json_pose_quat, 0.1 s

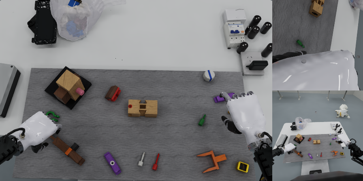R 404 -248 195, 39 50 -77, 82 19 54, 59, tips -57 103 188, -61 181 203, -63 120 151, -83 124 141, -103 129 132. L 321 279 91, -15 -19 -97, 80 -60 -1, 38, tips 35 109 188, 38 182 198, 43 127 147, 64 131 139, 85 135 132. Camera 150 3 977, 36 1 -93, 2 -100 0
{"right": {"position": [0.404, -0.248, 0.195], "rotation": [0.019, 0.542, 0.770, 0.336], "gripper": 0.059, "thumb": [-0.057, 0.103, 0.188], "index": [-0.061, 0.181, 0.203], "middle": [-0.063, 0.120, 0.151], "ring": [-0.083, 0.124, 0.141], "little": [-0.103, 0.129, 0.132]}, "left": {"position": [0.321, 0.279, 0.091], "rotation": [0.051, 0.887, 0.446, -0.107], "gripper": 0.038, "thumb": [0.035, 0.109, 0.188], "index": [0.038, 0.182, 0.198], "middle": [0.043, 0.127, 0.147], "ring": [0.064, 0.131, 0.139], "little": [0.085, 0.135, 0.132]}}

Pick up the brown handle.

{"right": {"position": [0.405, -0.249, 0.197], "rotation": [0.019, 0.542, 0.769, 0.338], "gripper": 0.064, "thumb": [-0.057, 0.104, 0.188]}, "left": {"position": [0.321, 0.279, 0.084], "gripper": 0.036}}
